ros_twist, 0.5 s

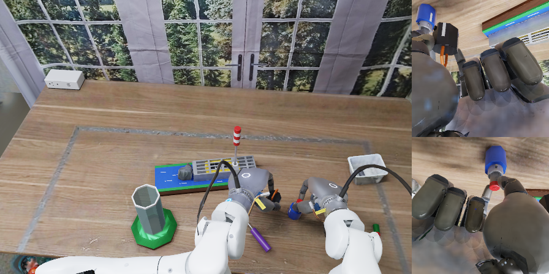R 468 -275 75, 14 21 -97, -80 60 2, 12, tips -52 -152 228, -52 -174 229, -27 -144 133, -6 -146 124, 10 -148 125. L 450 -192 126, 8 -41 -91, 98 19 0, 34, tips -64 142 223, -63 187 224, -29 150 123, -9 152 120, 9 156 115. Camera 20 -27 878, 65 1 -76, 2 -100 0

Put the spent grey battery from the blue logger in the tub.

right_twist: {linear: {x: 0.039, y: -0.069, z: 0.030}, angular: {x: -0.03, y: 0.07, z: -0.21}}
right_gripper: {position: 0.000}
right_thumb: {thumb_x: 0.000, thumb_y: 0.000, thumb_z: 0.000}
right_index: {index_x: 0.000, index_y: 0.000, index_z: 0.000}
right_middle: {middle_x: 0.000, middle_y: 0.000, middle_z: 0.000}
right_ring: {ring_x: 0.000, ring_y: 0.000, ring_z: 0.000}
right_little: {little_x: 0.000, little_y: 0.000, little_z: 0.000}
left_twist: {linear: {x: 0.000, y: 0.000, z: 0.000}, angular: {x: 0.00, y: 0.00, z: 0.00}}
left_gripper: {position: 0.000}
left_thumb: {thumb_x: 0.000, thumb_y: 0.000, thumb_z: 0.000}
left_index: {index_x: 0.000, index_y: 0.000, index_z: 0.000}
left_middle: {middle_x: 0.000, middle_y: 0.000, middle_z: 0.000}
left_ring: {ring_x: 0.000, ring_y: 0.000, ring_z: 0.000}
left_little: {little_x: 0.000, little_y: 0.000, little_z: 0.000}
